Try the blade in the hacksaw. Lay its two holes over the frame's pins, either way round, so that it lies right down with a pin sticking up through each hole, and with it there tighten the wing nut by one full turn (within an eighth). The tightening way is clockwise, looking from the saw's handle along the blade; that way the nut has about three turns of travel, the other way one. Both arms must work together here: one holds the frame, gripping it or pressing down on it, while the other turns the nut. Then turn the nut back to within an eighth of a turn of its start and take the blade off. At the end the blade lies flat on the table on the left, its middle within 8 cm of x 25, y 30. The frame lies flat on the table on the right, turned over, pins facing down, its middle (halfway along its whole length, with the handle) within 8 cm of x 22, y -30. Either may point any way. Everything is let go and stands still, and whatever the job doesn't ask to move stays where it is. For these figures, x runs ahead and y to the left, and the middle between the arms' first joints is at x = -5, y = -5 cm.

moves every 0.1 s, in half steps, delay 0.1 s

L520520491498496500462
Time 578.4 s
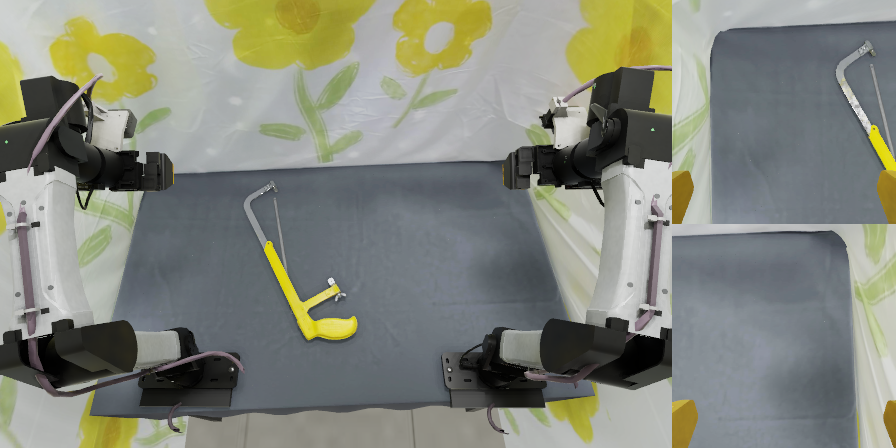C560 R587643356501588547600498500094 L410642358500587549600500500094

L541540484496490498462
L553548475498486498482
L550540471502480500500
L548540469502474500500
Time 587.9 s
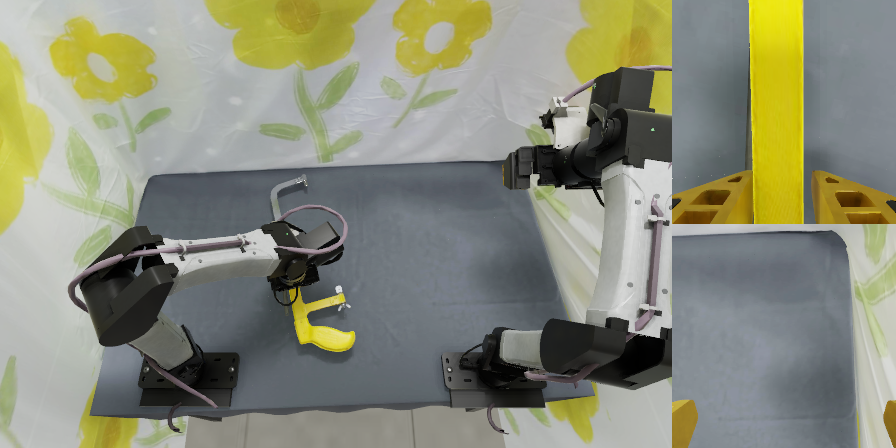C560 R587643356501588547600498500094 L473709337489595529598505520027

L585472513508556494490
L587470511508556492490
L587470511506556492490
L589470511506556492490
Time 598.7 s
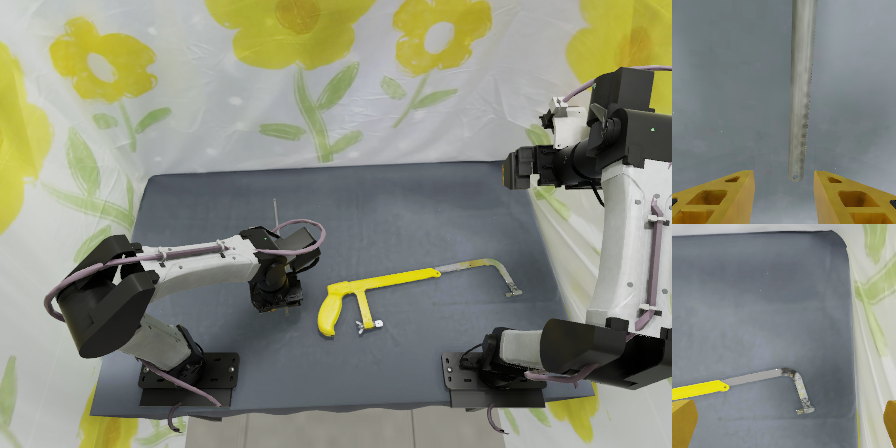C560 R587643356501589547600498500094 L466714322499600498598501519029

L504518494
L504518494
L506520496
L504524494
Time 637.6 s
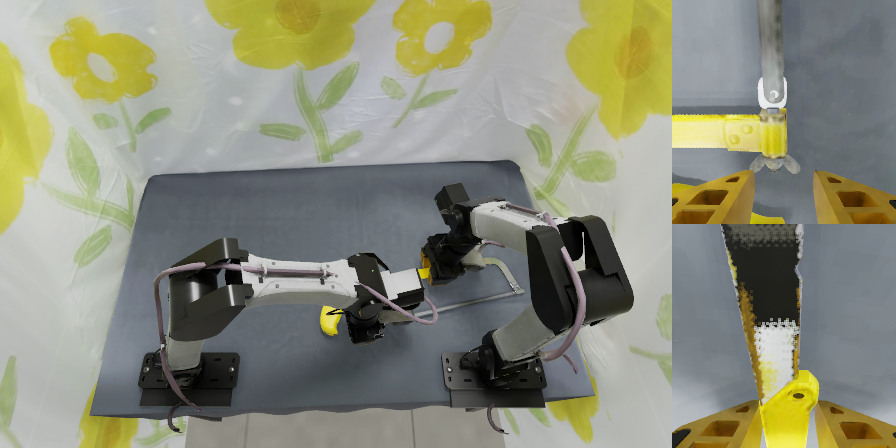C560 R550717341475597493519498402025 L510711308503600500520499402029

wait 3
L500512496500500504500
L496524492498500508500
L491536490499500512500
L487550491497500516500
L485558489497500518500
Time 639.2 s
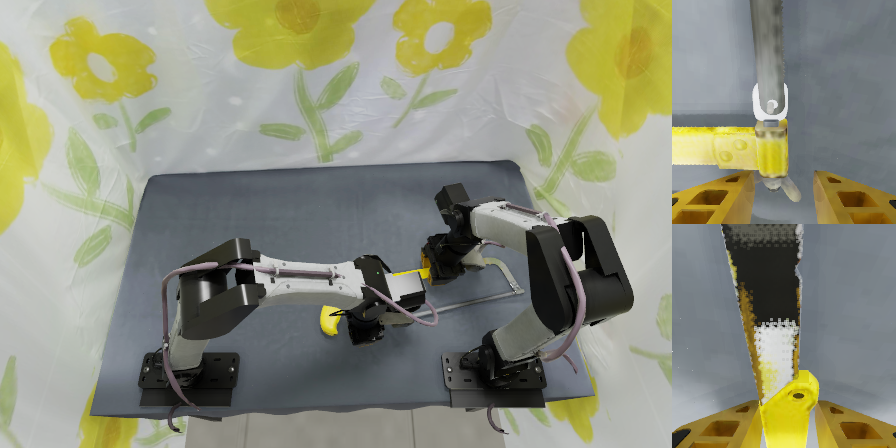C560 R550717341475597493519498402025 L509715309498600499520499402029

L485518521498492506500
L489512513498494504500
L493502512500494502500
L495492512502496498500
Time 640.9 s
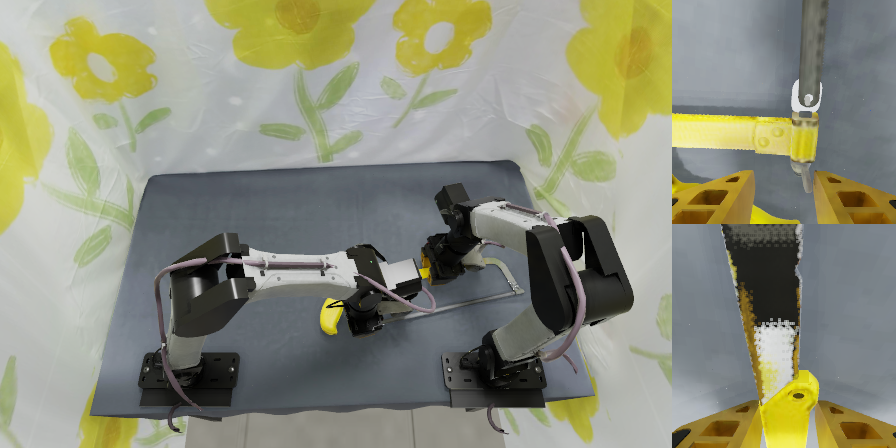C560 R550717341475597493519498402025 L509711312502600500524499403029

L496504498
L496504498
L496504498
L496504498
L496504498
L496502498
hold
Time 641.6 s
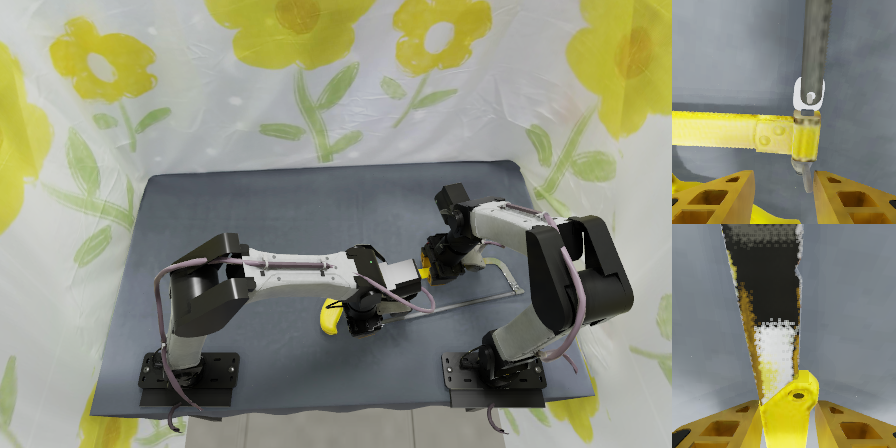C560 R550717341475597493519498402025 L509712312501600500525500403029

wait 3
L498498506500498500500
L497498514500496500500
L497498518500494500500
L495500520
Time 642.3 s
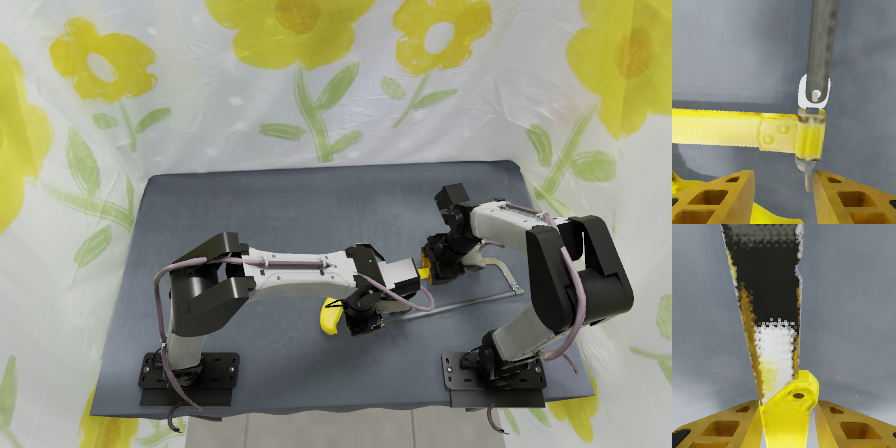C560 R550717341475597493519498402025 L508712313501600499526499403029

L495504522500494500500
L493506520500494502500
L491508521502496504500
L493510516
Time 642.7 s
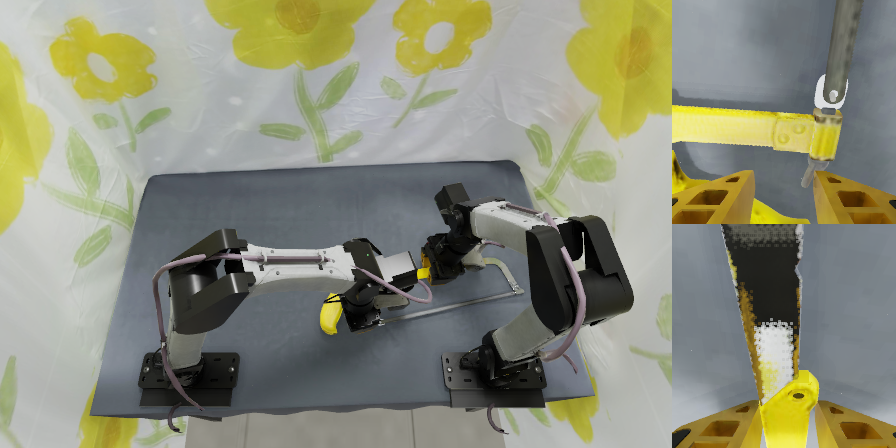C560 R550717341475597493519498402025 L508712315502600498528498404029

L495512510
L494512506
L496512504
L496510504
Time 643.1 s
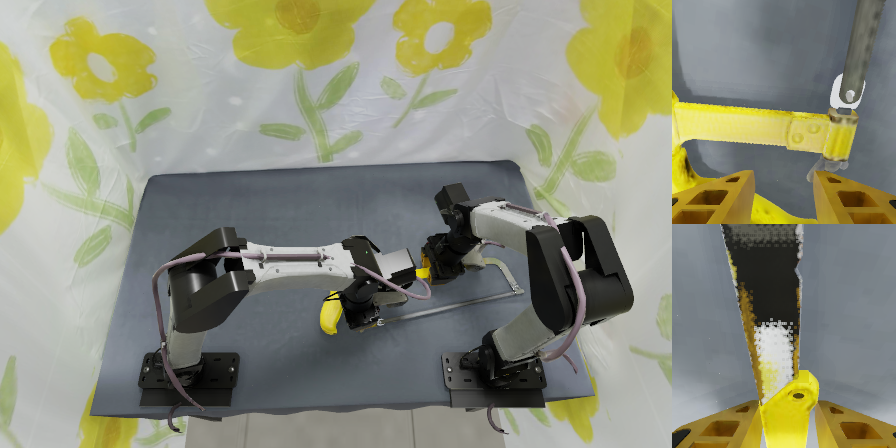C560 R550717341475597493519498402025 L507712316501600499529499404029

L498510502
L498510502
L498510502
L498510502
L498510500
L500508500
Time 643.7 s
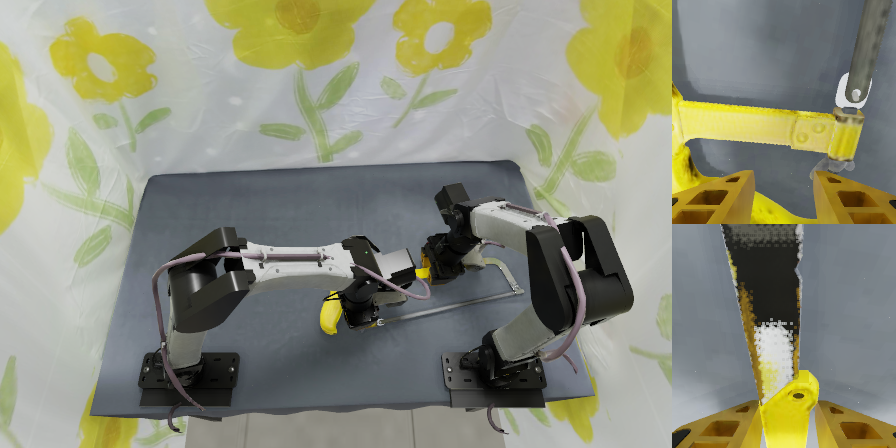C560 R550717341475597493519498402025 L507712316501600500529500404029

L500508498
L500508498
L500508498
L500506498
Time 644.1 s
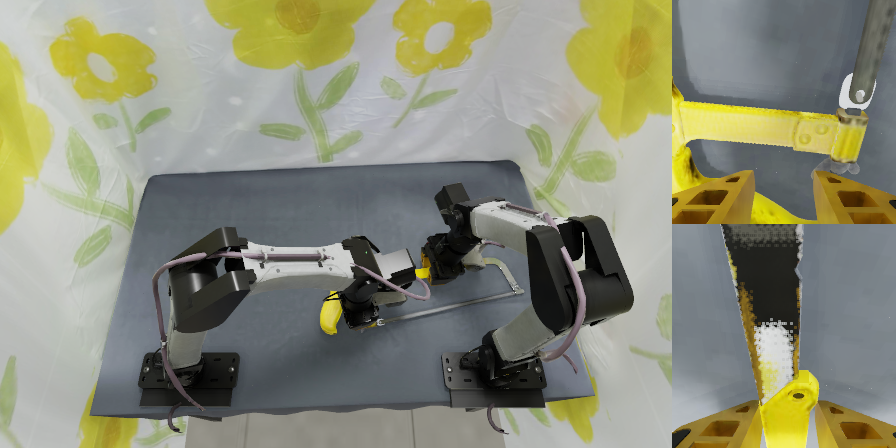C560 R550717341475597493519498402025 L507713317500600500529500404029

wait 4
L506478500500500494500
L512458501503500488500
L512460503503500488500
L510460503503500488500
L515460489503504488500
L521460479503508488500
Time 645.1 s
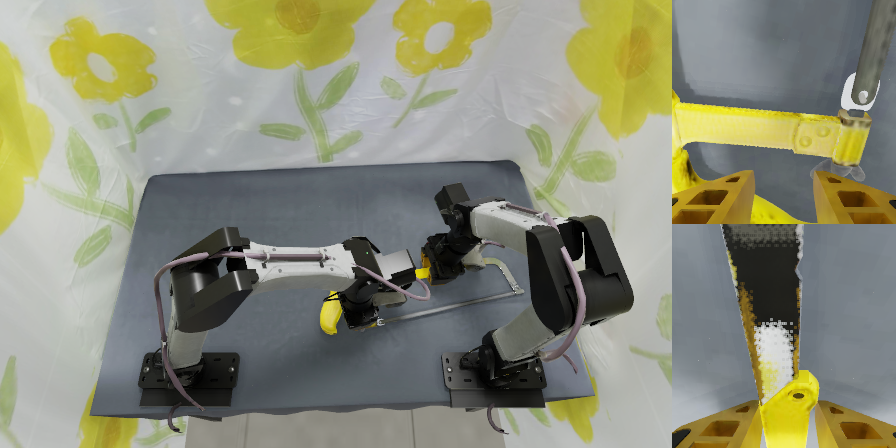C560 R550717341475597493519498402025 L507713317500600500529500404029

L522462473503508490500
L521464477503508490500
L519466477501508490500
L519470477501506490500
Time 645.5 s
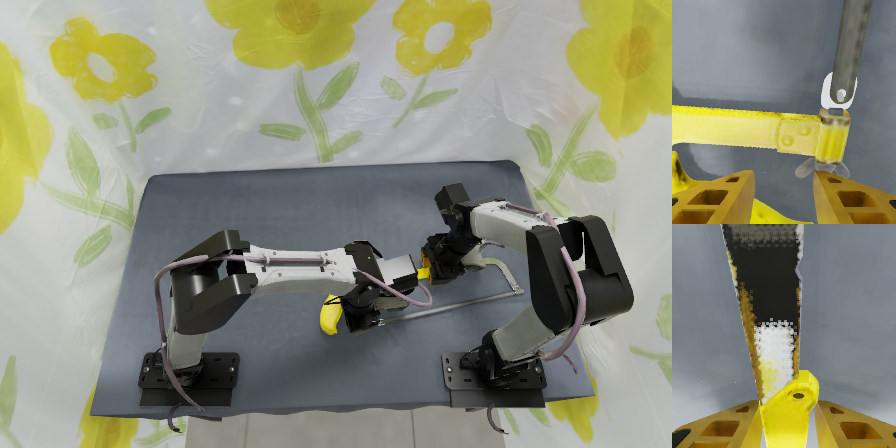C560 R550717341475597493519498402025 L507713315500600501527501404029

L518472473502508492500
L518474467500508492500
L520478463498510492500
L520480459494510492500
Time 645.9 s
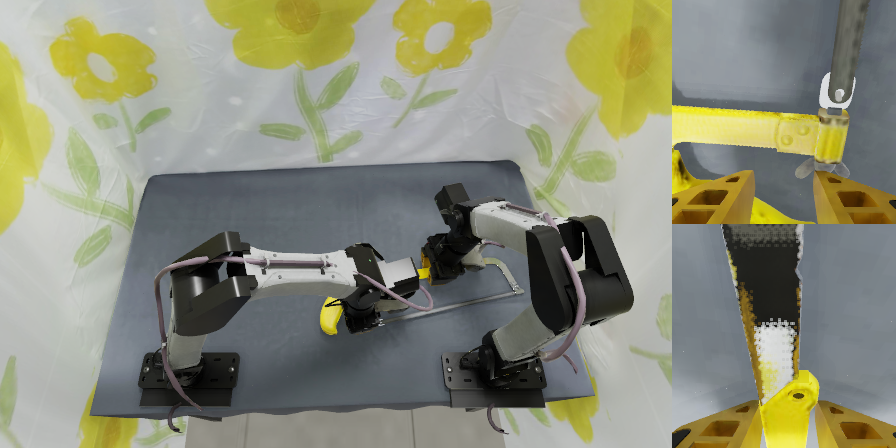C560 R550717341475597493519498402025 L508713315499600503525503403029

L520480461494508492500
L518482463492508492500
L518482463492506492500
L518482463492506492500
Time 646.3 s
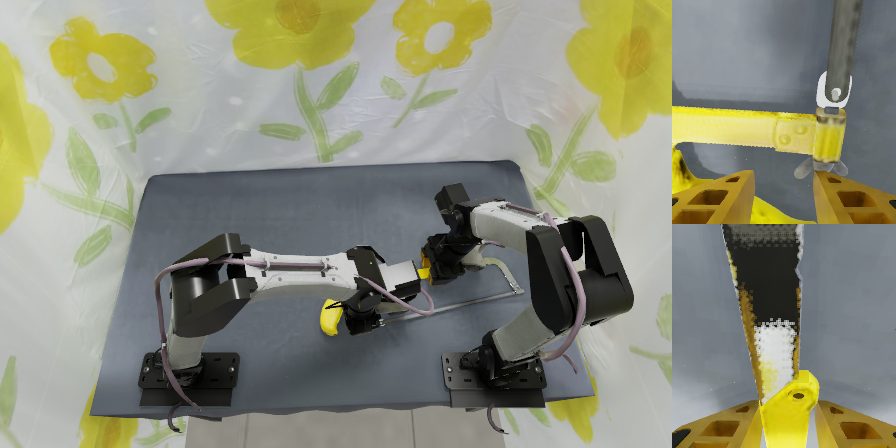C560 R550717341475597493519498402025 L508712314499600505524505403029

L518482463490506493500
L518482463490506493500
L516482473492504492500
L510482499500498494500
L507484514504496494500
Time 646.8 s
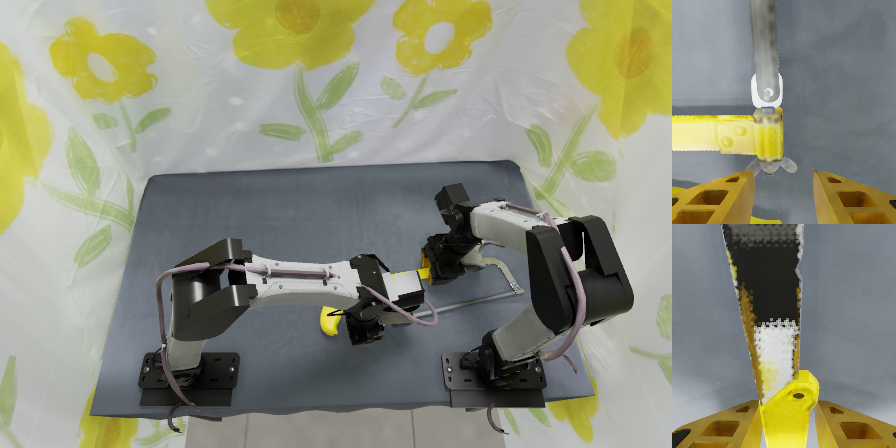C560 R550717341475597493519498402025 L510712308501600499520498402029

L505484514506498496500
L501486512
L503488510
L500494508
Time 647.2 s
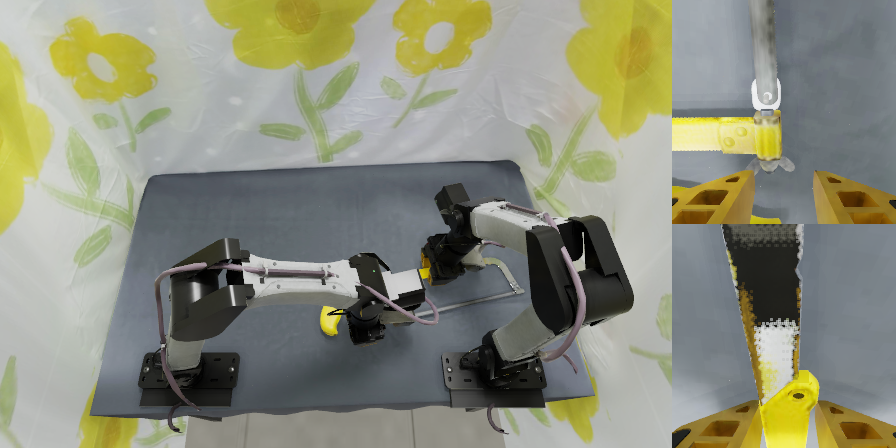C560 R550717341475597493519498402025 L510711308503600499520498402029

L498498506
L498500506
L498500504
hold
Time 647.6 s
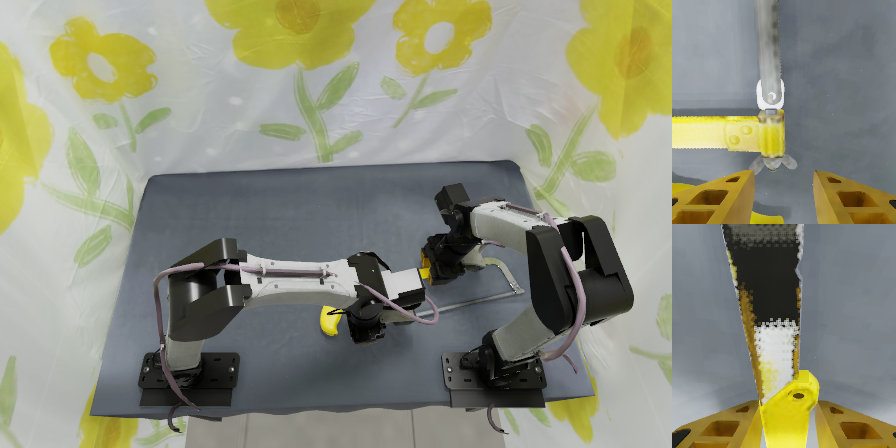C560 R550717341475597493519498402025 L511710308503600500520499402029

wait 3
L498512498498500504500
L496522496496500506500
L492534496497500510500
L488548495495500514500
L485556491495500518500
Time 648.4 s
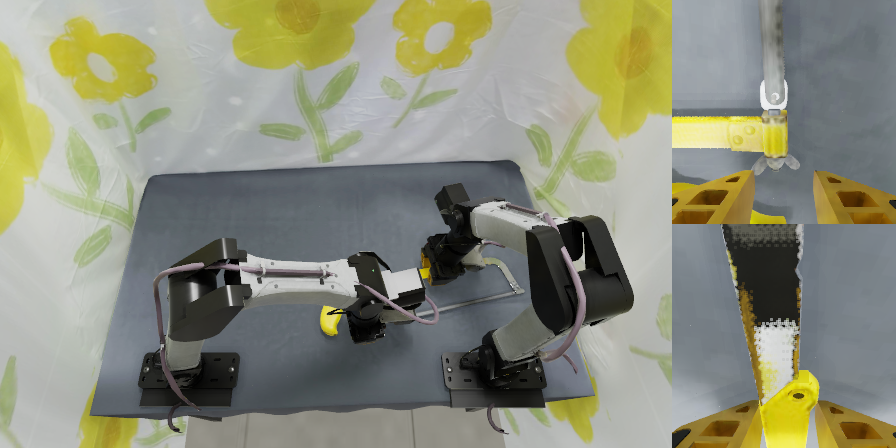C560 R550717341475597493519498402025 L511710309503600500520500402029

L483562489495502520500
L485550491495502516500
L488540493495500512500
L490536493497500510500
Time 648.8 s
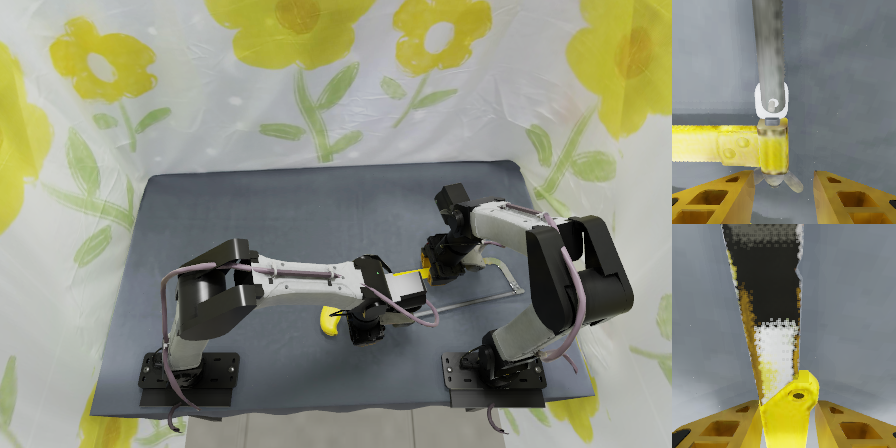C560 R550717341475597493519498402025 L510714308499600500520500402029

L490534493497500510500
L482532509497494510500
L479532523497490510500
L481528525496490508500
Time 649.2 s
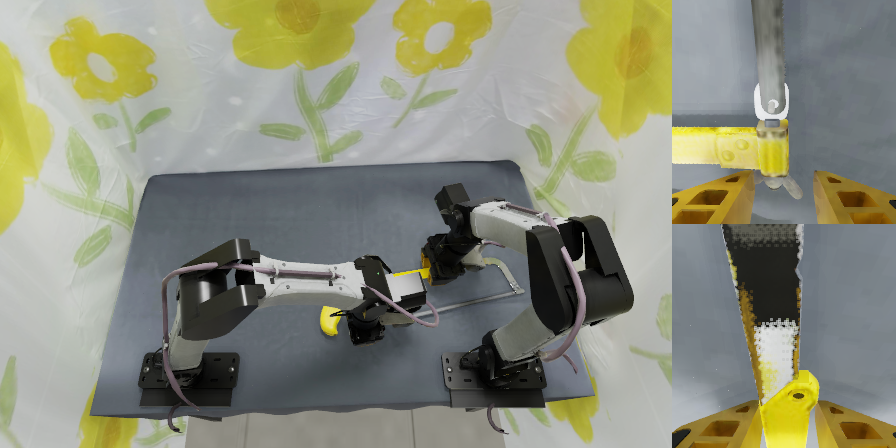C560 R550717341475597493519498402025 L509715309498600500520500402029

L485520521496492506500
L487514517498494506500
L489504517502494502500
L495494516504496498500
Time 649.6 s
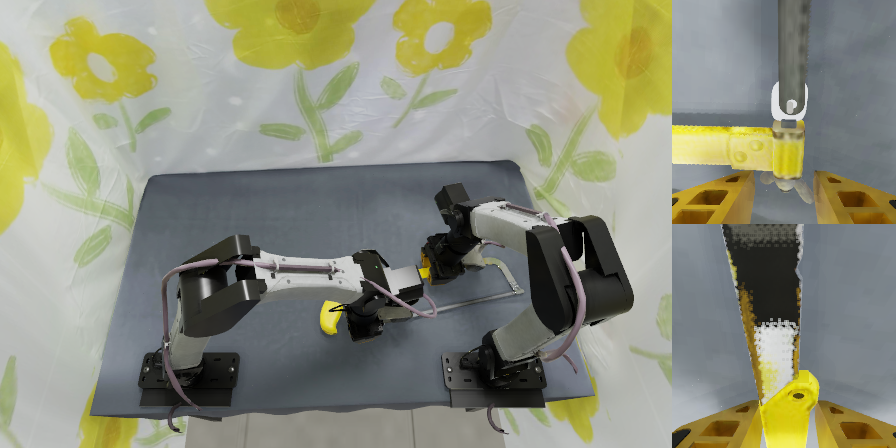C560 R550717341475597493519498402025 L509715310498600497523498403029

L495484516506496496500
L497476518506496494500
L497476518506496494500
L497482514506496496500
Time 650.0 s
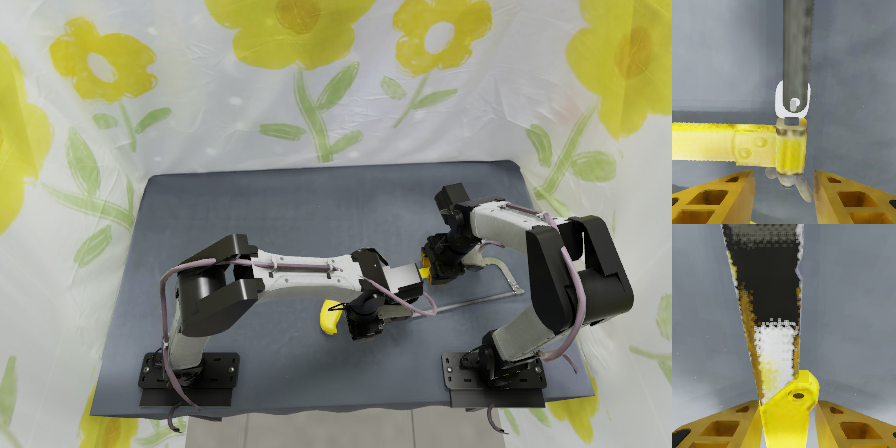C560 R550717341475597493519498402025 L509714311499600497524498403029

L495488510
L494492508
L494492508
L494492508
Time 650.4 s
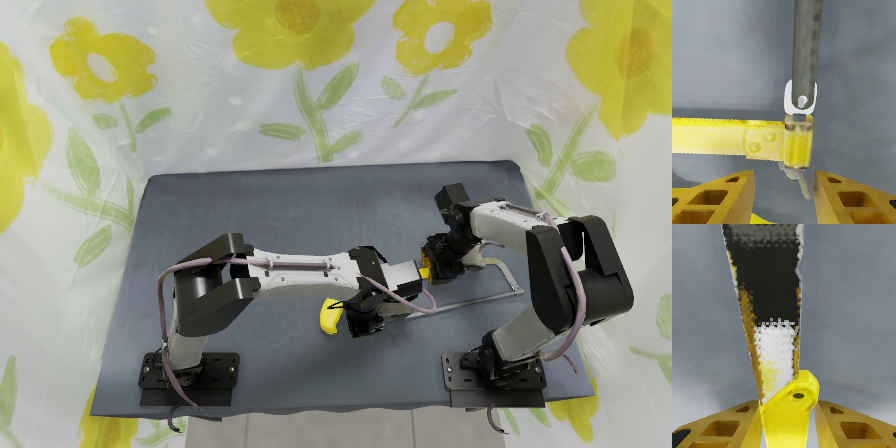C560 R550717341475597493519498402025 L509713312500600498524498403029

L494494506
L494498504
L494504500
L494506498
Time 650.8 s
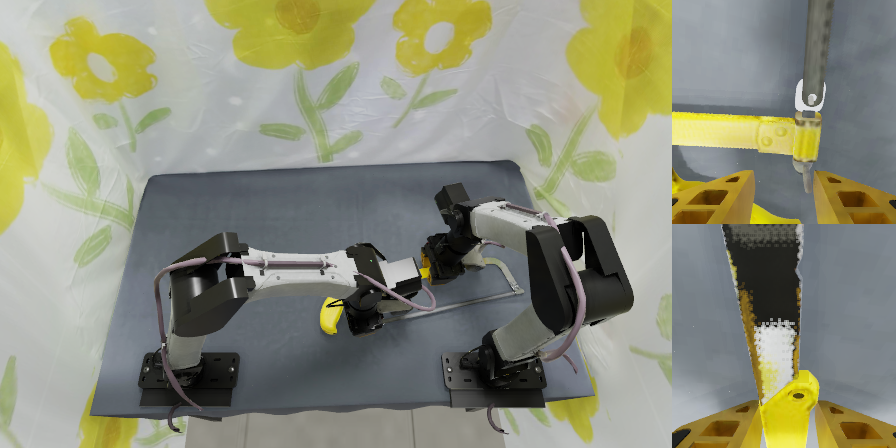C560 R550717341475597493519498402025 L509711313502600500525500403029

L496506498
L498504498
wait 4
L498502506
L497502512498496500500
L495502516
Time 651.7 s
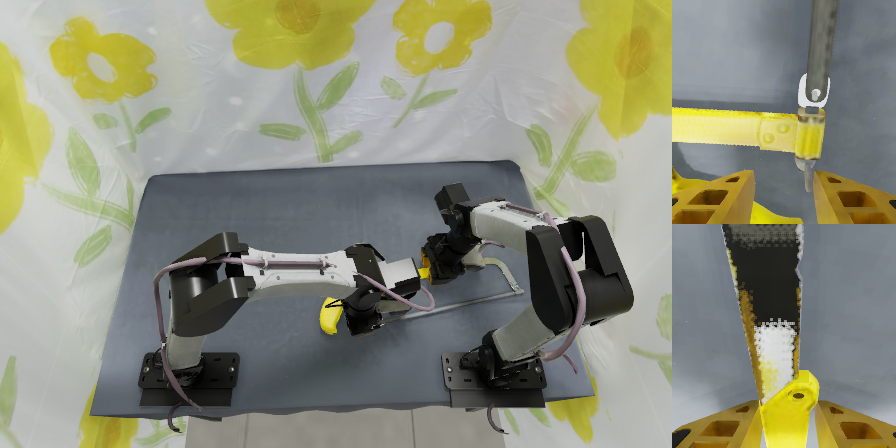C560 R550717341475597493519498402025 L508712313501600500526500403029

L495504516500496502500
L493506518500496502500
L493508518
L491510517502496504500
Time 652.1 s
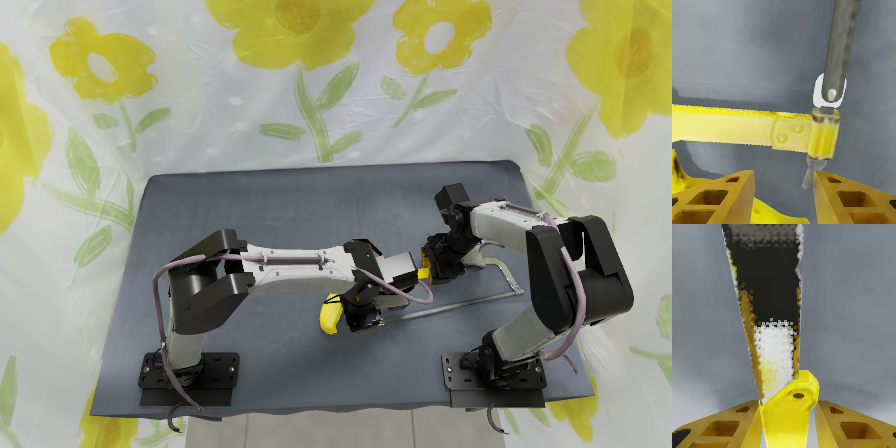C560 R550717341475597493518498402025 L508712315501600498528498404029

L493512512
L494512508
L496512504
L496510504
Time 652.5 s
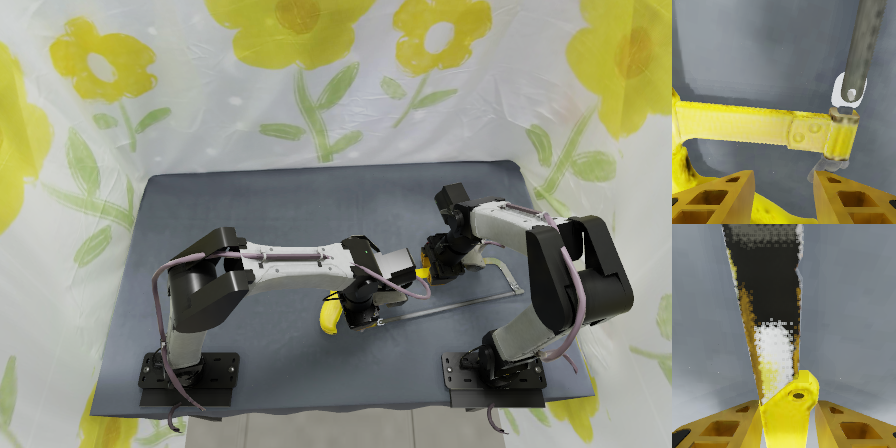C560 R550717341475597493518498402025 L507712316501600499530499405029

L498510502
L498510502
L498510502
L498510500
L498508500
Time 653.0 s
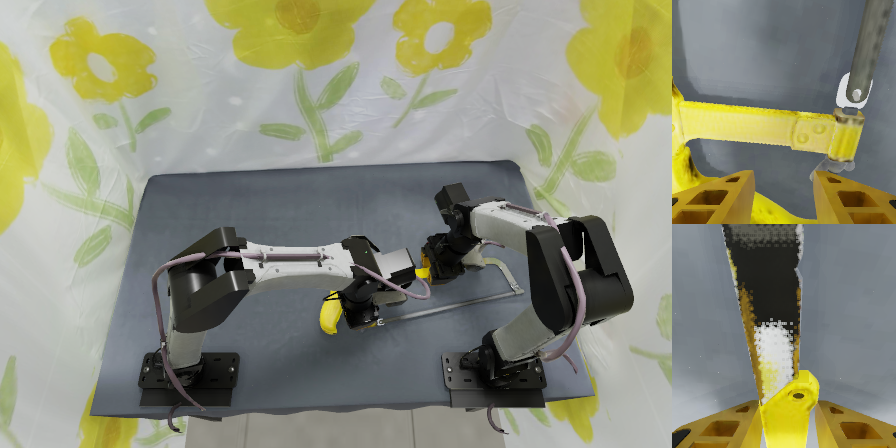C560 R550717341475597493518498402025 L507712317501600500530500405029

L498508500
L498508500
L498508498
L500508498
L500506498
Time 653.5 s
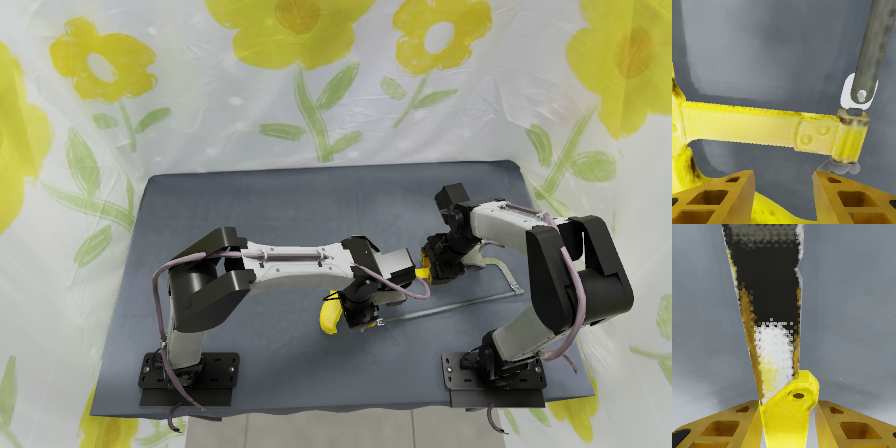C560 R550717341475597493519498402025 L507712317500600500530500405029

L500504498
hold
hold
hold
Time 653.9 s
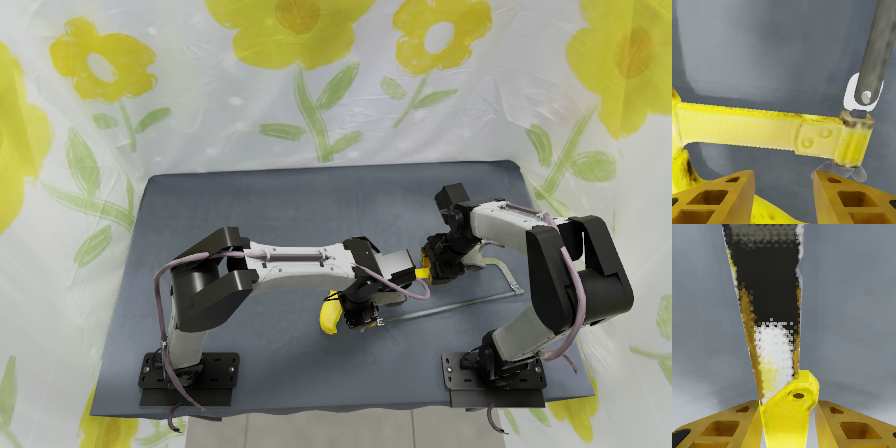C560 R550717341475597493519498402025 L507713317500600500530500405029

L510476491498504502500
L517454483498506502500
L551458473498512502500
L580468465500516498500
L566488466500514498500
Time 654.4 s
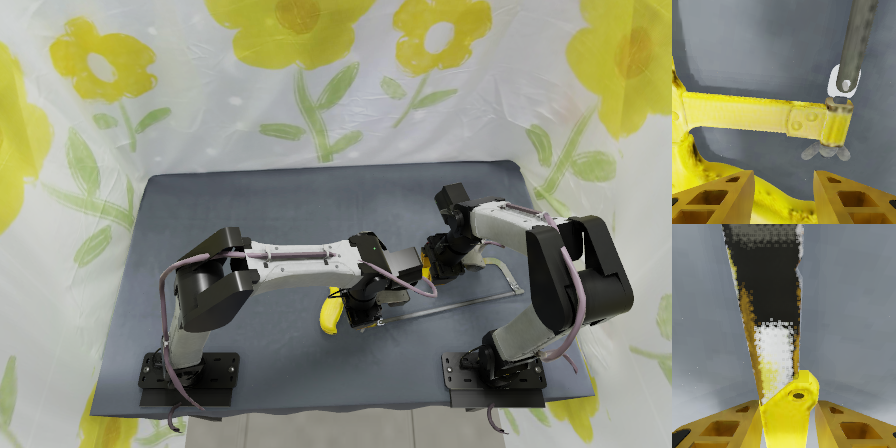C560 R550717341475597493519498402025 L509709315495600499528500404029

L557496483500508498500
L556494501
L562492506
L548500503
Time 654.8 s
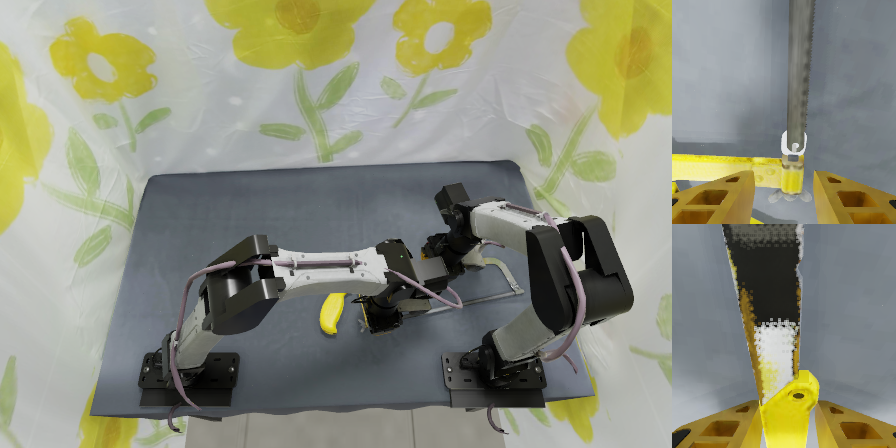C560 R550717341475597493519498402025 L518710313494600499523500403029

L538504500
L532504498
L528500498
L524500497
